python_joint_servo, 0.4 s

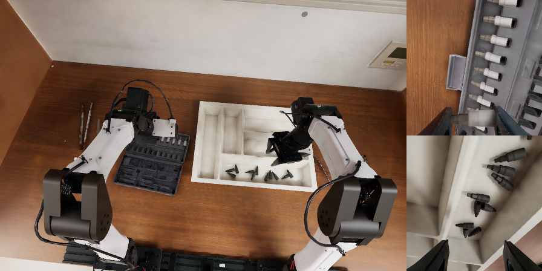R joints 3 113 91 -75 -18 72, 345 -180 110, -14 31 -94, -94 -34 3, 45. L joints -1 101 73 -39 7 84, 408 226 102, 36 -13 -92, -93 -9 -35, 33. Camera 58 35 845, 43 3 -90, 10 -99 2
right.servo_j([0.054, 1.978, 1.595, -1.309, -0.313, 1.254])
right.gripper.move(0.045)
left.servo_j([-0.022, 1.768, 1.276, -0.684, 0.118, 1.473])
left.gripper.move(0.033)

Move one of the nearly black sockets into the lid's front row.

right.servo_j([0.006, 1.823, 1.356, -1.097, -0.122, 1.087])
left.servo_j([0.072, 2.013, 1.594, -0.970, 0.070, 1.695])
left.gripper.move(0.027)
